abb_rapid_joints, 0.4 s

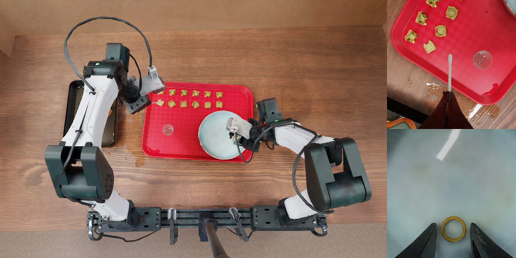R joints 11 97 39 -18 -26 -58, 269 -125 24, 14 48 -87, 95 -31 -2, 35. L joints -3 103 86 -66 14 57, 359 189 163, 12 -26 -96, -88 -48 2, 2. Camera 15 30 928, 31 1 -95, -2 -100 -1
T_ROB_R: MoveAbsJ [11.3,97.1,39.5,-17.9,-26.4,-58.3], vmax, fine, tool0;
T_ROB_R: g_MoveTo 34.6;
T_ROB_L: MoveAbsJ [-3.4,102.8,86.3,-65.7,13.8,56.6], vmax, fine, tool0;
T_ROB_L: g_MoveTo 1.8;

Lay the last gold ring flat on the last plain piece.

T_ROB_R: MoveAbsJ [11.4,97.8,39.9,-18.0,-27.4,-57.3], vmax, fine, tool0;
T_ROB_R: g_MoveTo 35.2;
T_ROB_L: MoveAbsJ [-13.6,89.4,59.6,-50.6,6.0,41.9], vmax, fine, tool0;
T_ROB_L: g_MoveTo 0.0;
